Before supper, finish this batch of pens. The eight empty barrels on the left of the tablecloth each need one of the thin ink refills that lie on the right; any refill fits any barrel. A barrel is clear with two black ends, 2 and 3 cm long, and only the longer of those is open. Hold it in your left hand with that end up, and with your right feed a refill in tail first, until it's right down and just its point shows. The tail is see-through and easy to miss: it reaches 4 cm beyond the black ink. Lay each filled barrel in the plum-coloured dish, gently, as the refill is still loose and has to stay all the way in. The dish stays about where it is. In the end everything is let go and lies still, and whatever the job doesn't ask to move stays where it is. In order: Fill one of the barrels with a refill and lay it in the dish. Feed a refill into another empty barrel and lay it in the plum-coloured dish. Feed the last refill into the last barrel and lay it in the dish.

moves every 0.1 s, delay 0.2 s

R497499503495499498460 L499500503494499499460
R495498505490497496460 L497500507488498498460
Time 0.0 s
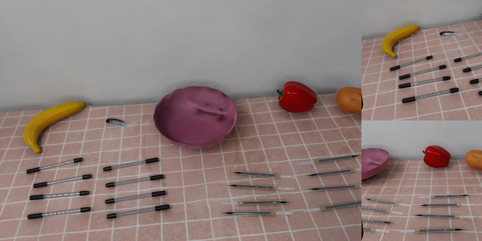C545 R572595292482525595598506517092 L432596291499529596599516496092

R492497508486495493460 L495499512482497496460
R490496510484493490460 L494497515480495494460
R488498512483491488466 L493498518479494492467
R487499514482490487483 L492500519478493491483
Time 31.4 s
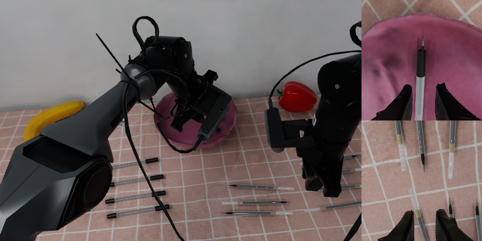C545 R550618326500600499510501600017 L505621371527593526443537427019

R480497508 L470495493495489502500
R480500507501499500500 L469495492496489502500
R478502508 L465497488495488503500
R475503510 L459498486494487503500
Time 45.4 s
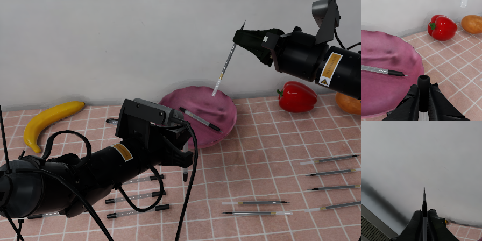C545 R522567363423500564549565559004 L499601343567532567574482435008

R490492493504498502497 L512475508513506496492
R490492493504499502497 L512476509513506496492
R490493493504499502497 L512476509513506496492
R491491494504499501497 L510476508512505496492
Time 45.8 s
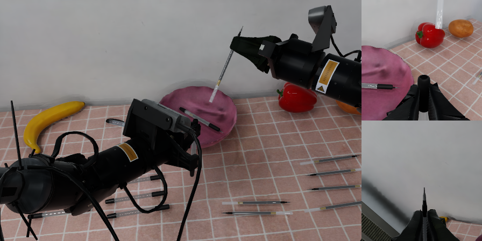C545 R520569361423500564548565559004 L502600343571526565569487429008

R492489496504498501497 L507477507509504496492
R493487497504498502497 L504478507508502496492
R493487497504499502497 L503479506507501497492
R493486497504499502497 L503479506506501497492
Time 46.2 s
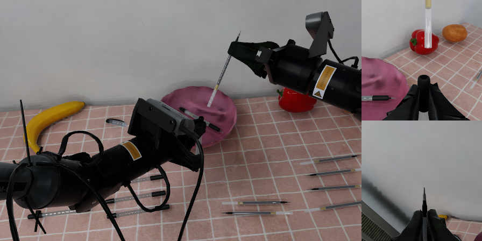C545 R520570360423500564548565559004 L504599344574523563566490426008

R494486497504499501497 L503479506506501496492
R495488497503499501497 L502482505505501497492
R497489498503499501497 L501487503504501498492
R498490499503499501497 L500493501
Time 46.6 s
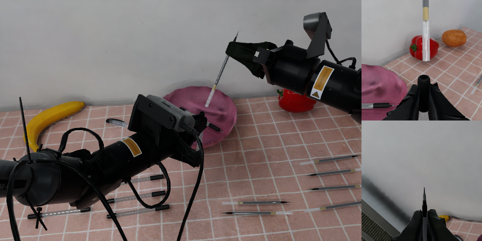C545 R518570360422499563548564560004 L505596345575519564566491425008

R499491500 L500495500
R500495500 L500496500
R500498500 L500497500
L500498500
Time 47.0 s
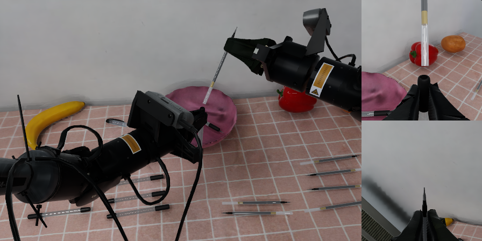C545 R518567360422497562547563562004 L505595346575518563565492425008

hold
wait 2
R498503498
R496505496
R496506496
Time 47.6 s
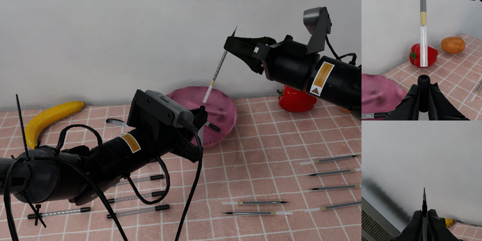C545 R518567360422496562547563562004 L505594346575517563565492425008

R497509496
R499512496
R501512498
R502511500
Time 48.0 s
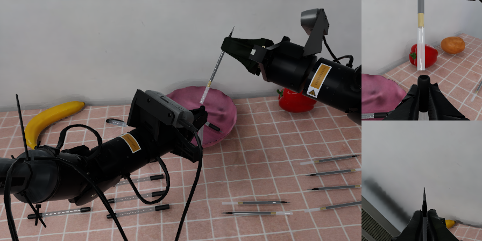C545 R517567359422495562547562563004 L505594346575517563565492425008

R503510502
R503511502
R503511502
R503511502
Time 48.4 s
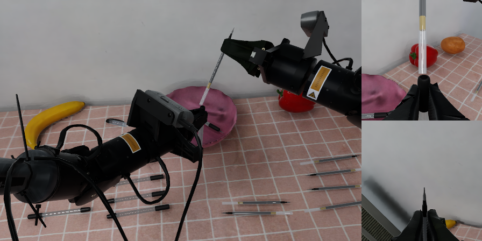C545 R516567358422495562546562564004 L505594346575517563565492425008

R503510502
R503510502
R503510502
R502509501
R500506500
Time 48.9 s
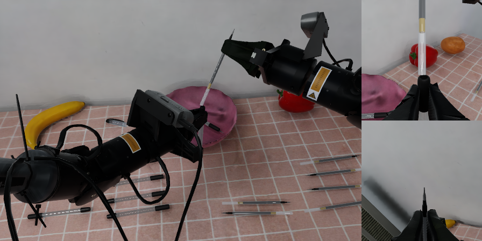C545 R517568359422495562546562563004 L505594346575517563565492425008

R500505499
R500505499
R500504500
R500503500
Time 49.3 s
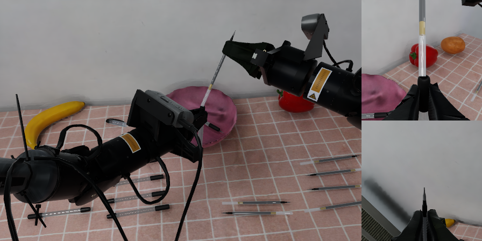C545 R517569359422495562546563562004 L505594346575518563565492425008

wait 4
R496498496504500495507 L500500500500500500507
R491495492509499491500
R487493488513499486500
R485493487516499483500
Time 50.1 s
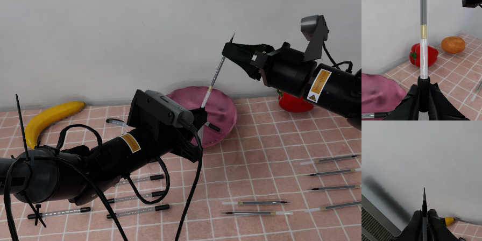C545 R517569358421496562547560564004 L505595346575518563565492425009

R484494486516499482500
R484496486516499482500
R484502485515499483500
R484508485514499483500
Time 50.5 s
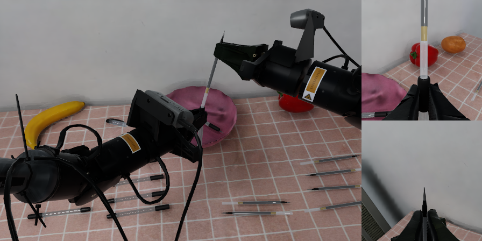C545 R512566354420499560555539574004 L505595346575518564565492425009

R488519487510500488500
R491526490506500493500
R496517495503501498500
R497514496
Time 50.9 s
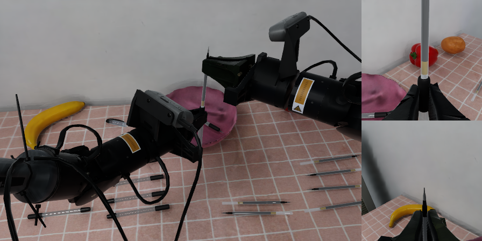C545 R507573349419506558558519579004 L505594346575517563565492425009

R497512496
R497513496
R498507498
R498504498
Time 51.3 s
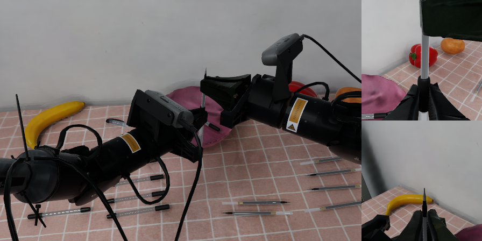C545 R507580348419506558558518579004 L505594345575517563565493424009

R498503498
R498504498
R498505498
R498505498
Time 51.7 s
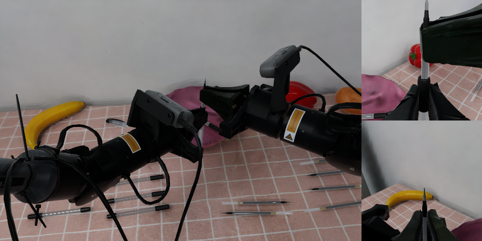C545 R507583347419506558558518580004 L505594345575517563565493424009

R498507498
R498508498
R498508498
R499508498 L500498500
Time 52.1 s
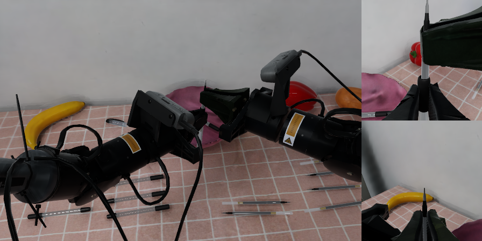C545 R507584347419503558558518580004 L505595345575518563565494424009

R499507498 L500498500
R499506499 L500498500
R499506499 L500498500
R499506499
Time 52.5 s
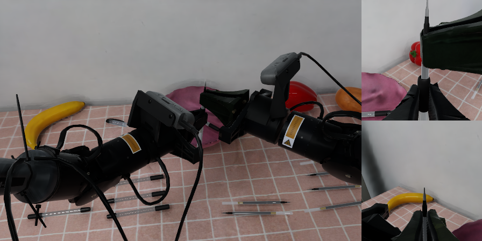C545 R506584347419503558558518580004 L505595345575518563565494424009

R499505499
hold
R500496501 L499502500
R500496501 L499502500
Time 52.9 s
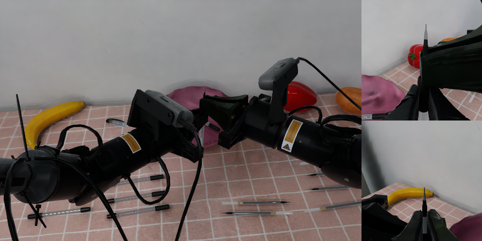C545 R506587346419505558558519579004 L505594345576517563565492424009

R500496501 L499502500
R500496501 L499502500
R500496500 L499502500
R500496500 L499503500
R500497500 L499503500
R500497500 L500502500
R500497500 L500502500
R500497500
R500497500
R500497500 L500502500
R500498500 L500502500
R500498500 L500502500
R500498500 L500502500
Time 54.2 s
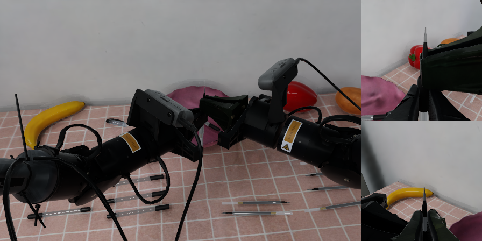C545 R506587346419505558558519579004 L505594345576517563565493424009

R500498500
R500498500
R500498500
R499498500500500500514
R499498500501500500514
R500499501500500500508
hold
R499502501 L501498499
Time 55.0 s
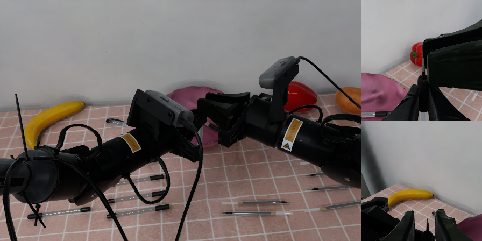C545 R506586346419504559558519579017 L505595346575518564566492425009

R499502500
R505502497
R509502493
R517503490495504498500
R523505489490508496500
R526508492485512495500 L500502500502499505500
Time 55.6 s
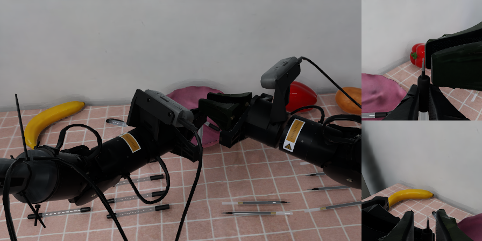C545 R508585345420505559559520578017 L505594346575517564566492425009

R528512497481515495500 L500503501504498510500
R528516499479517496500 L499505503506498516500
R529518499479517496500 L501504503507498520500
R529519499479517497500 L502502504508498522500
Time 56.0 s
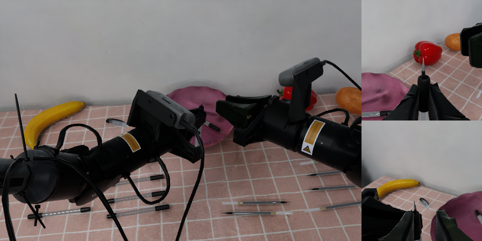C545 R516586343430519569571528565017 L504596346573522565567501426009

R530520499479517498500 L502502505508498522500
R531521499479518498500 L502503506508499522500
R531521499479518499500 L502504507507500523500
R531520499480518499500 L503504507506501523500
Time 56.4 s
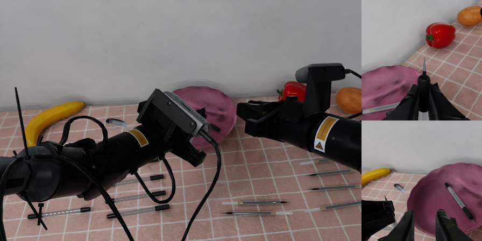C545 R526590344445536575582538542017 L504598348565533569564525427009

R531518501481518500500 L503504507505501523500
R531516503482518500500 L503506508504502523500
R531516503482519501500 L503508508503503524500
R532516503483519501500 L503511509501504524500
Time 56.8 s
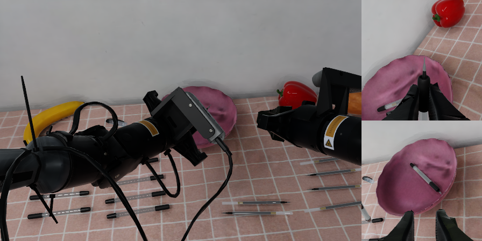C545 R535596343460553575588544517017 L504599351556544570554546429009

R532516503483519501500 L504516509499504524500
R532517503483520501500 L504518509498505524500
R532519504482520501500 L504518509498507525500
R532521503482520501500 L504518510497508524500
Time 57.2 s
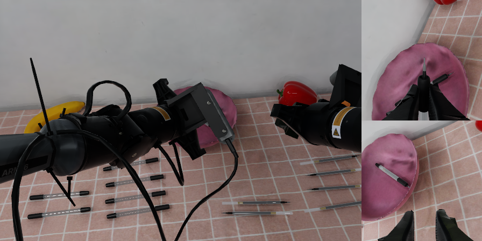C545 R545600345476567570587546486017 L504602355545557569535560428009

R532522503482519500500 L504519510496510524500
R531522502481520502500 L505520509494511522500
R530521502481520502500 L505520508493511521500
R529521501482520502500 L504520508492512521500
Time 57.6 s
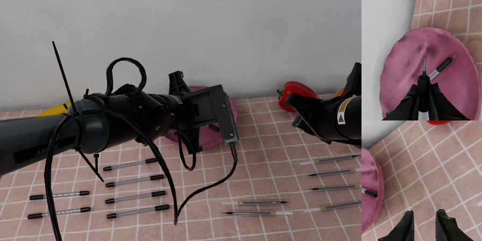C545 R553604346487577562582543463017 L505606360537567564513565425009

R529521500482520502500 L504520509491513520500
R528521500482520503500 L503521509491514519500
R528520499482520503500 L503521508491516517500
R527520499482520503500 L501522508490517515500
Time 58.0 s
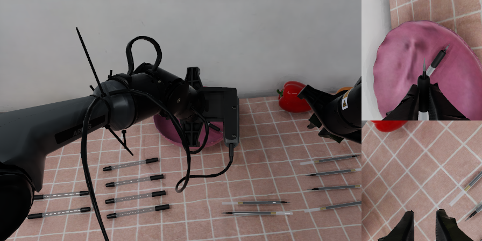C545 R561609348497587549570537439017 L507610364529579554487559421009

R527520499482520503500 L501522508490518514500
R527520499482520504500 L502523508490519513500
R526520498482520504500 L503524508490521511500
R526521498482520504500 L503527508491522509500
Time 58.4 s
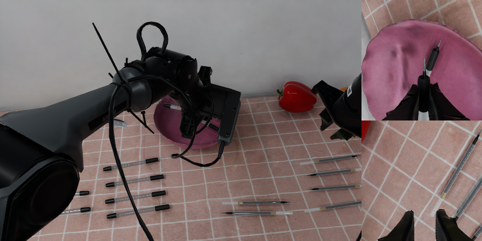C545 R569613349502594533552527419017 L508616369526587542462549421009

R526521498482520504500 L503530507492522508500
R519516496487514503500 L502523502494515505500
R518515495488513503500 L501520498495510503500
R517515496488512502500 L501515496496506502500
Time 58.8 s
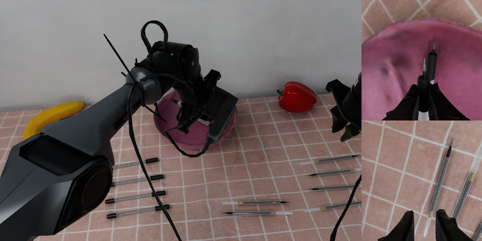C545 R576618351503598518534516407017 L509625374526592530442540429009

R517515497488512502500 L502513497496505501500
R514513495490509502500 L501511497496503501500
R511512495492507502500 L500509496496502501500
R509511495493506502500 L500507495497501501500
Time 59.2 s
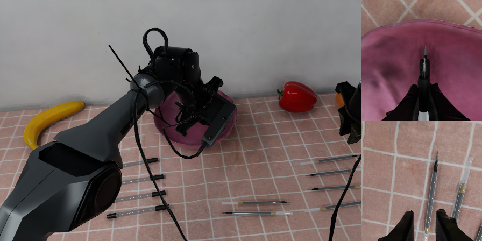C545 R581622352502600508522508403017 L509629374527592527437538432009

R509511495493506501500 L500505495
R509511495493506501500 L500505495
R509511495493506501500 L500506495
R509511495493505501500 L500506495
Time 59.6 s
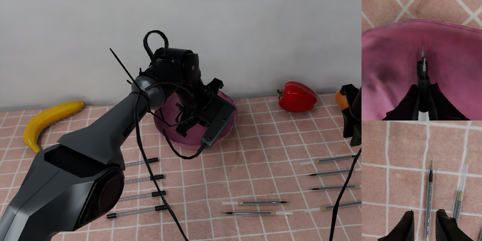C545 R583624352501600504518504402017 L509629374527593527437538432009

R507508495494504501500 L500505495
R505506494495503500500 L500504495
R503504494496502500500 L500503495
R503504494497501500500 L501502496
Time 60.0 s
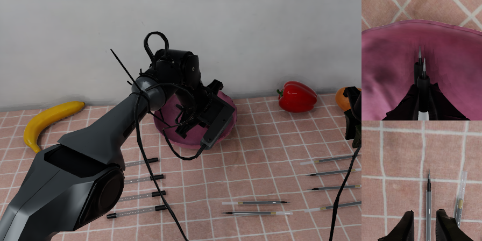C545 R584625353500600501514501401017 L509630374526593526436537432009

R503504494497501500500 L501500497
R503504494497501500500 L501499498
R502504494497501500500 L501499498
R502504495 L500499498
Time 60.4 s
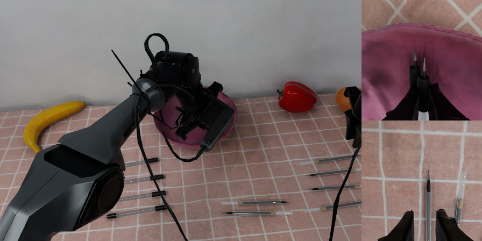C545 R584625352500600501514501401017 L509631373526593525436536432009

R501503497
R501502498
R500501498
hold
